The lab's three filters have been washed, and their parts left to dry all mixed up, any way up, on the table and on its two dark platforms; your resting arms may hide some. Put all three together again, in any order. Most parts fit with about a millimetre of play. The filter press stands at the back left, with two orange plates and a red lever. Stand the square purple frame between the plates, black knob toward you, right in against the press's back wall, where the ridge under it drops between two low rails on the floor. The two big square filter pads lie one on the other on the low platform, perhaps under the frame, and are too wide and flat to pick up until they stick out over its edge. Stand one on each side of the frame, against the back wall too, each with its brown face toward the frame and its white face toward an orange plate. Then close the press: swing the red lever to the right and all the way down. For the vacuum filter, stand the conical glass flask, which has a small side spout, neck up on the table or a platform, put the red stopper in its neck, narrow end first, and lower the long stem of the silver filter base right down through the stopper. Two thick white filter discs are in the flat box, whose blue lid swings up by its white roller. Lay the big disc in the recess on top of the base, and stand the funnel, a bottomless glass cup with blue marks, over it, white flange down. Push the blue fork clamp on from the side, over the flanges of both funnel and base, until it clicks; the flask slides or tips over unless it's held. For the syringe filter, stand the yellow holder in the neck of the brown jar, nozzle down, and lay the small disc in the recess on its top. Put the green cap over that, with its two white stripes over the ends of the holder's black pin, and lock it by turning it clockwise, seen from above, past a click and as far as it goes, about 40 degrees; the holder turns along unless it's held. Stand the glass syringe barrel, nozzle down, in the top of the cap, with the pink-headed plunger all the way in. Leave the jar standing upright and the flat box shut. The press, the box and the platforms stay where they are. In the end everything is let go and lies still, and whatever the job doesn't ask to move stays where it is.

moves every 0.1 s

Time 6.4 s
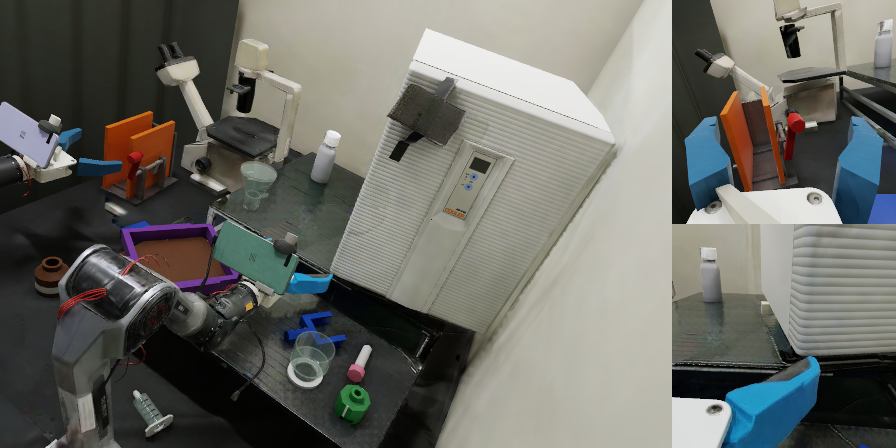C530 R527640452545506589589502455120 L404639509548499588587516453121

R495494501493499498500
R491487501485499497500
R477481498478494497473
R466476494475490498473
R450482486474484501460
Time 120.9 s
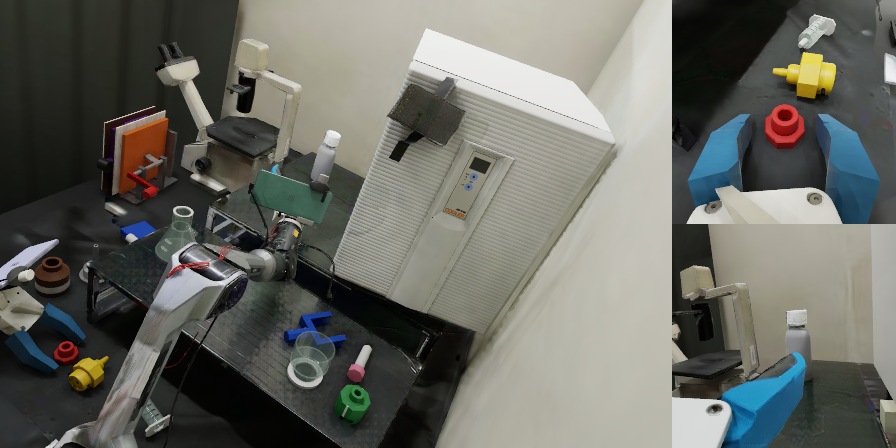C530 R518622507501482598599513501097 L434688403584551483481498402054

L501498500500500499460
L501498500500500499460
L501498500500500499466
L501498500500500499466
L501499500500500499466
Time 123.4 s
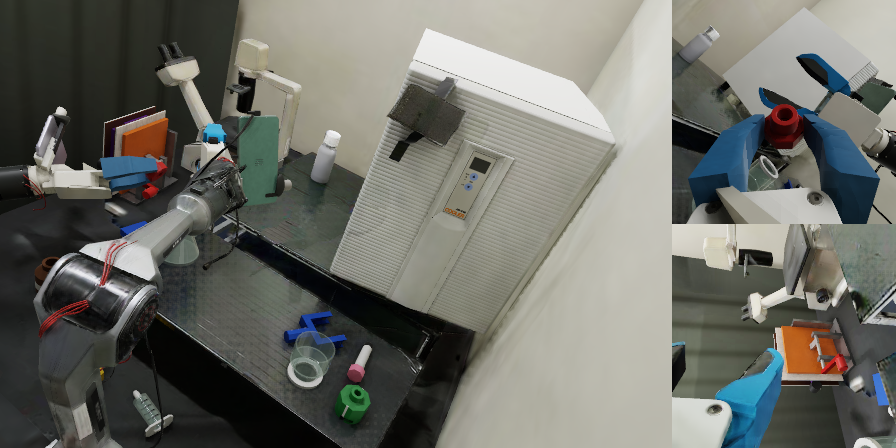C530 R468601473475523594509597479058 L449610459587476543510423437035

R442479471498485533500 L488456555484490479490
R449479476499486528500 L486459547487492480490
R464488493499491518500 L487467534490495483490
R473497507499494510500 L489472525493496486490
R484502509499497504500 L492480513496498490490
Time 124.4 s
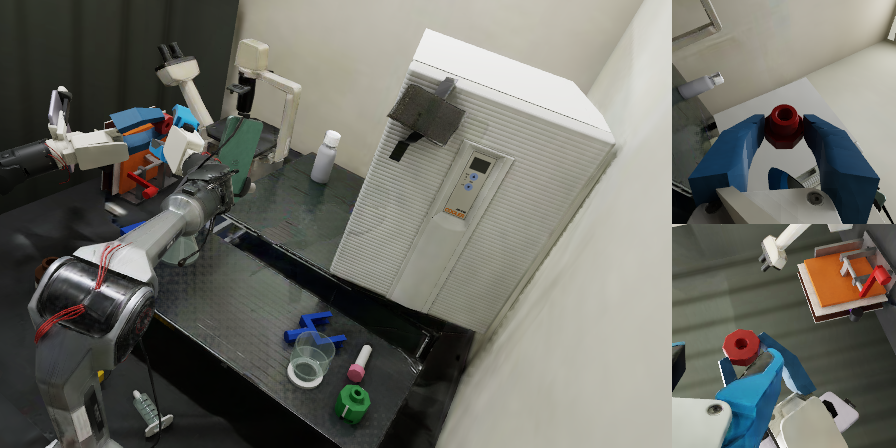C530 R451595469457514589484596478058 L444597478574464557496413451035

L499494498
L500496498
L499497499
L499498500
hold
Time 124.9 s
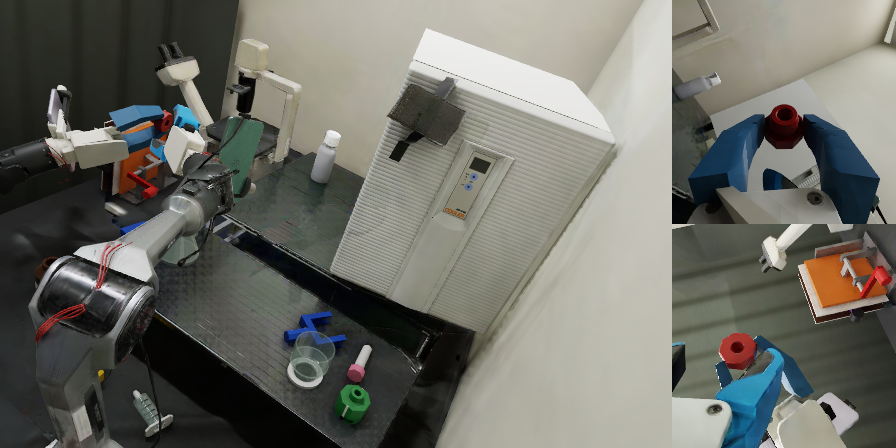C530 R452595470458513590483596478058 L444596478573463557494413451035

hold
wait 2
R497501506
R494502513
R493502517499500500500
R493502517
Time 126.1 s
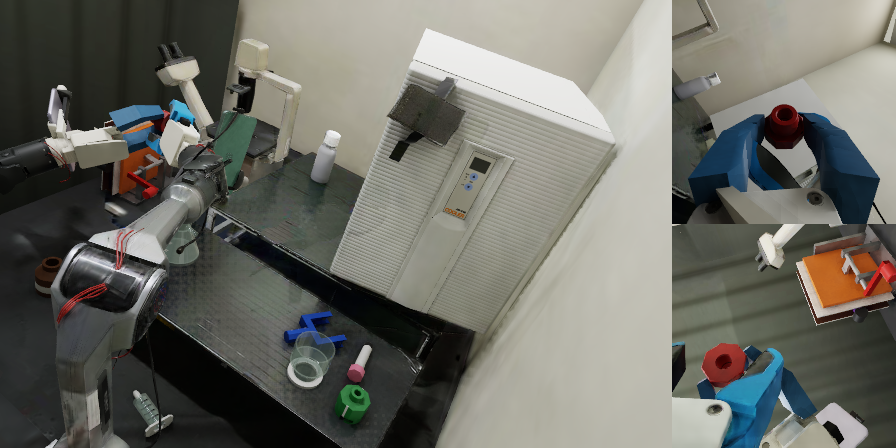C530 R447597478457514589482595476058 L444596478573463557494413451035

hold
hold
hold
hold
hold
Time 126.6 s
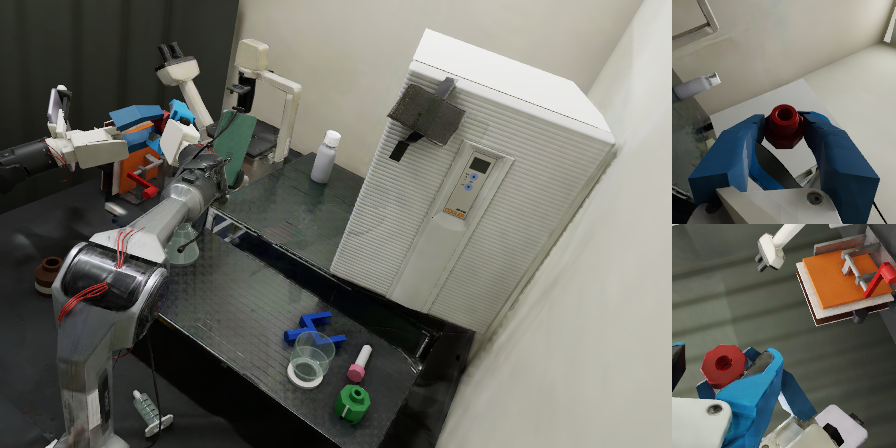C530 R447597478457514589483596476058 L444596478573463557494413451035

hold
R500500500499500500460
R500500499499500500460
R500500499500500500460
R500500500500500501466
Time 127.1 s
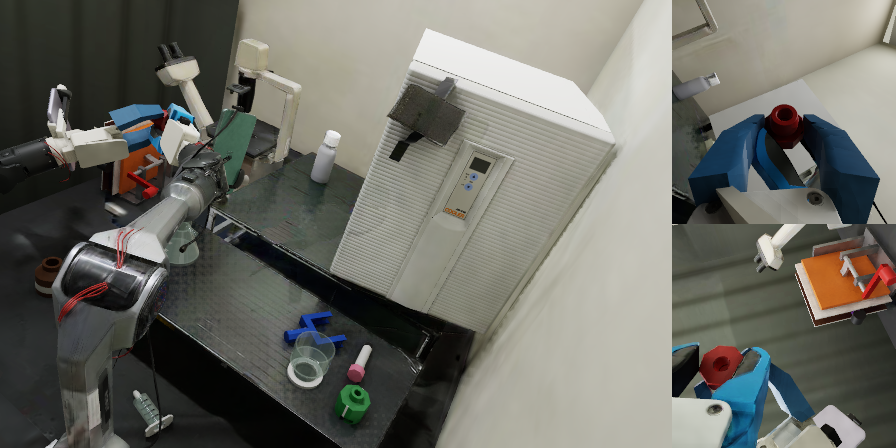C530 R447597478457515589483596476035 L444595478573463557494413451035

R500500499500500500466
R500500499500500501466
L501501500500500500517
L501501500500500500517
L500501500500500500514
hold
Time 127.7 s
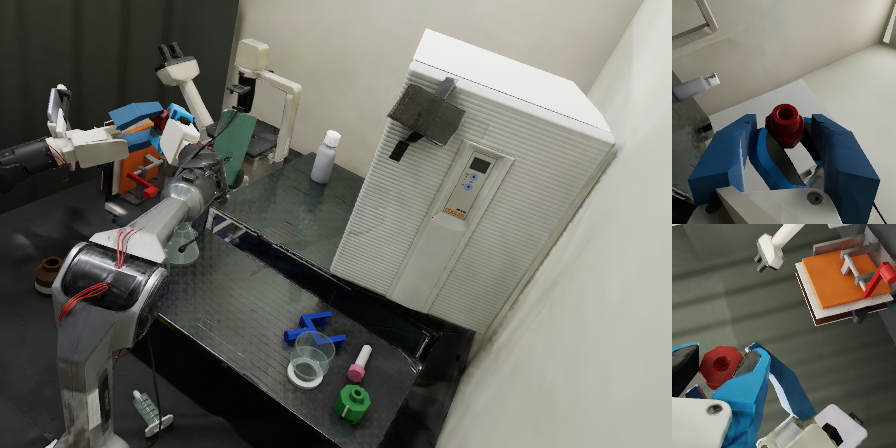C530 R447597478457515589482595476035 L444595478573463557494413451051

hold
hold
hold
R504498492500500499490
R508497483
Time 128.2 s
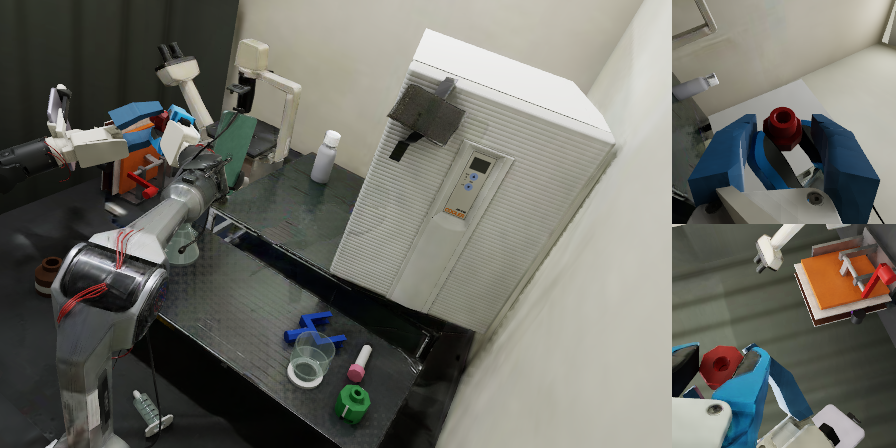C530 R448597477458515589482595476035 L444595478573462557494413451051

R506503478502496483490 L495505495
R501510476504493467490 L489508491
R501518477504490455490 L483520487498500502500
R504520478504490451490 L479527485497500503500
R508519479504489450490 L491542497494501507500
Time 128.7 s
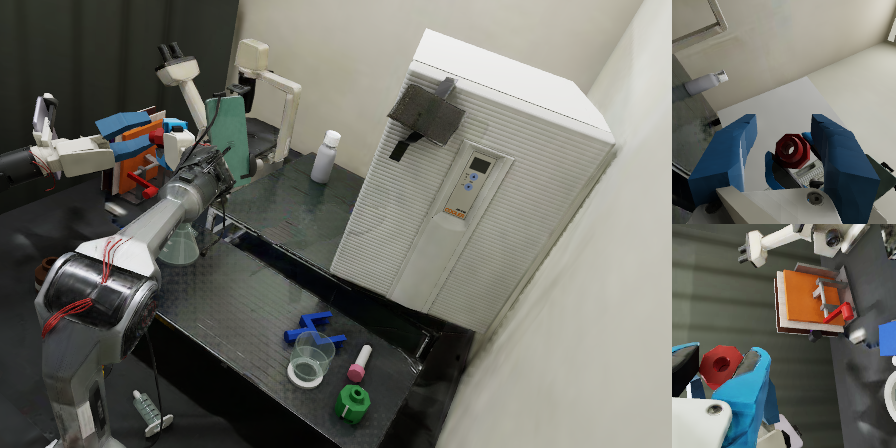C530 R451602469460530586529594481035 L439602474574466558496412453051

R511520479503489449490 L505554509491501509500
R512520478502488449490 L511553512490502509500
R513520477501487450490 L513553512490502509500
R517517476500486450490 L511545508491503508500
R520515476500486450490 L508538506493502507500
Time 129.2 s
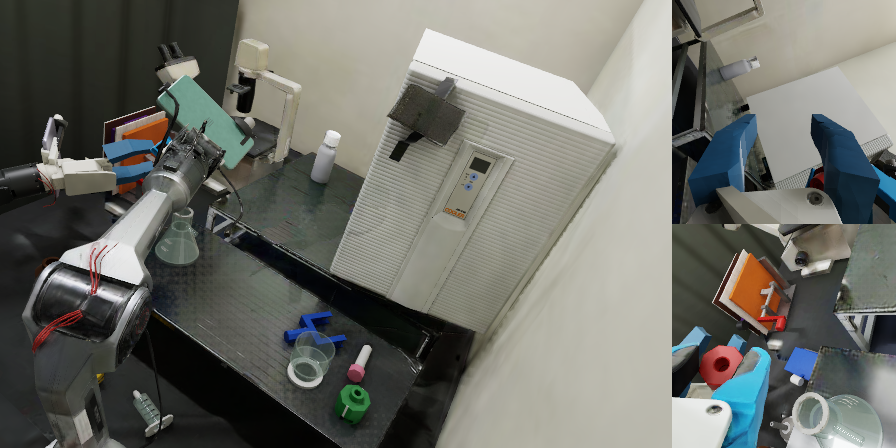C530 R456610460472553580584553494035 L442618478578479559504408462051

R527511476499487450490 L505527503495501505500
R533507477498488450490 L503518502496501503500
R529509483498491462490 L502513501497501503500
R523512489499494474490 L502512500497501502500
R514515495500497486490 L502511501497500502500
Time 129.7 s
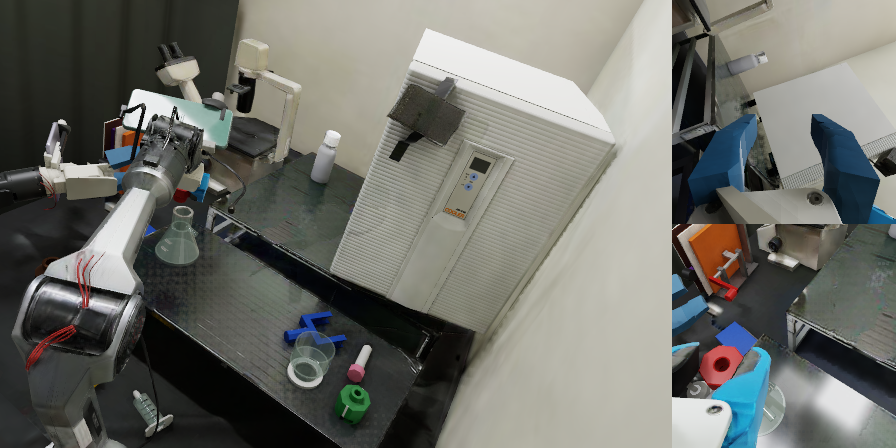C530 R464615452490564576599505509035 L442621478579481559505407463051

R507518499500499492490 L501510501498500502500
R505510502501500495490 L501509501
R504502503502500496490 L500507501
R503496503502500497490 L500504500
R503495503502500498490 L500502500
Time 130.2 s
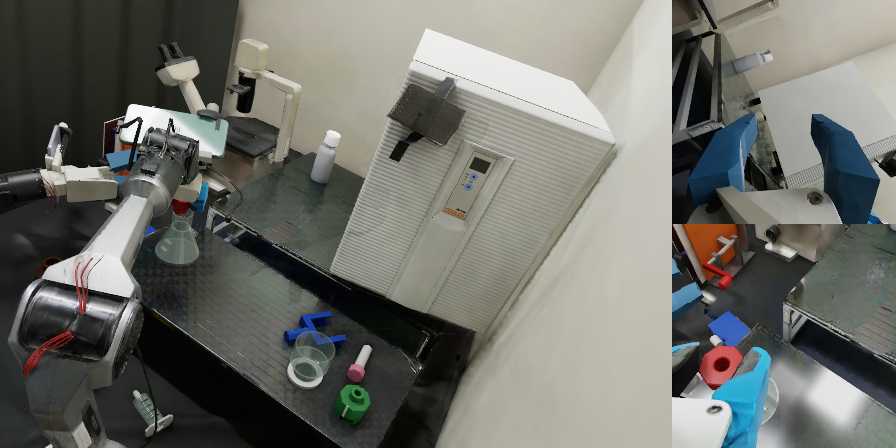C530 R465620451491565575600502510035 L442624478579484559507407465051

R503496502
R503496502
R503496502
R502497502
R501498501
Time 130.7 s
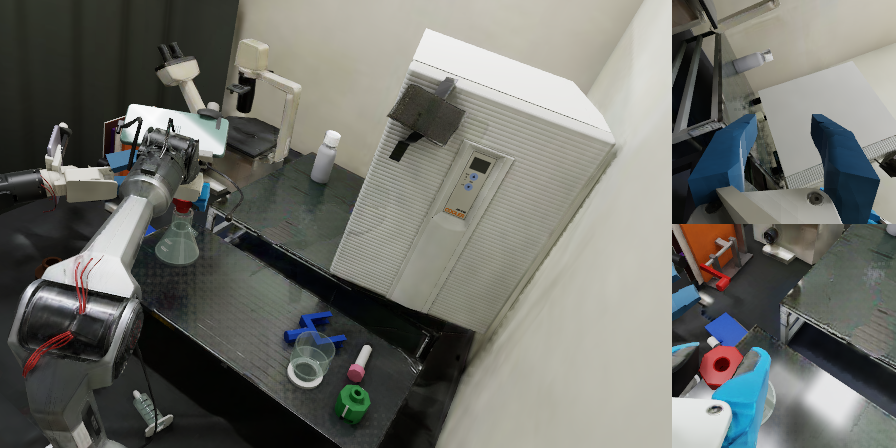C530 R465619452493565576600501509035 L442624478579484559507407465051

R500498501
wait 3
R501499502
R501499504502500500490
R500500504
R501502503
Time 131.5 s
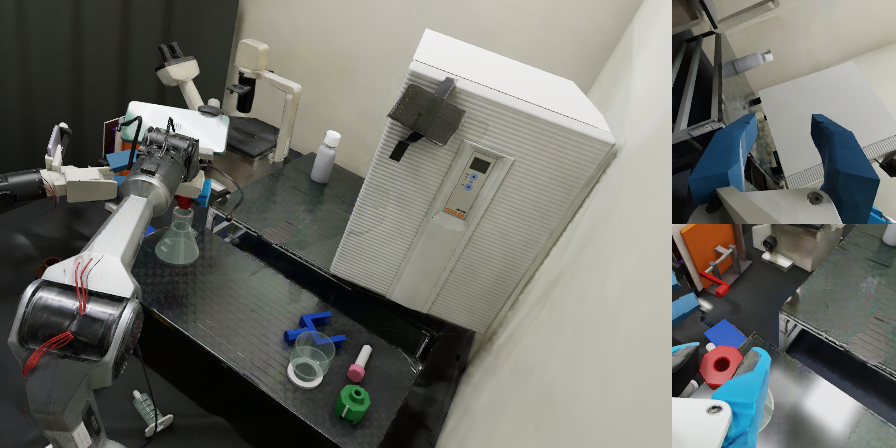C530 R466617453493563578600500509035 L442624478579484559507407465051

R500505500
R500507498
R500509498
R500511498
R500511499
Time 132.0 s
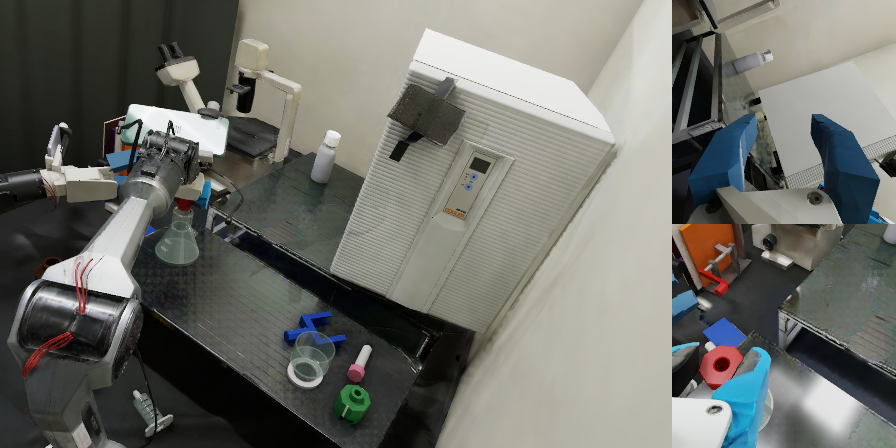C530 R466619453493563577600500509035 L442624478579484559507407465051

R500510499
R500510500
R500510500
R500510499
R500513499
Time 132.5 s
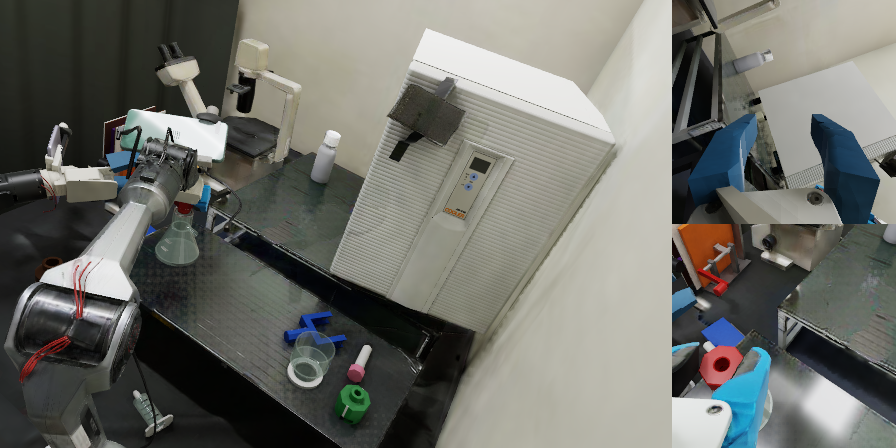C530 R466620453493562578600500509035 L442624478579484559507407465051

R500516500
R500517500
R500517499496500500490
R500517498496500500490
R500517497495500501490
